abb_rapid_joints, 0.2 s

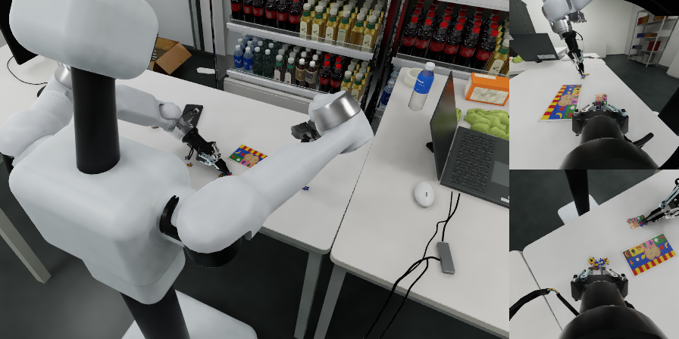R joints 35 68 -109 56 27 38 -60, 534 -181 20, -22 14 -97, 51 86 1, 22. L joints -16 -53 95 -63 -68 -26 53, 486 57 9, -12 -86 -50, -99 14 0, 8. Camera -308 -466 978, 62 32 -71, 46 -89 0
T_ROB_R: MoveAbsJ [35.1,68.0,-109.5,56.2,26.6,38.4,-60.4], vmax, fine, tool0;
T_ROB_R: g_MoveTo 21.7;
T_ROB_L: MoveAbsJ [-15.6,-53.3,94.6,-63.3,-67.5,-26.2,53.0], vmax, fine, tool0;
T_ROB_L: g_MoveTo 8.5;

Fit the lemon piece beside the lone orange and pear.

T_ROB_R: MoveAbsJ [33.5,66.9,-105.6,56.2,24.2,37.5,-62.1], vmax, fine, tool0;
T_ROB_L: g_MoveTo 8.4;
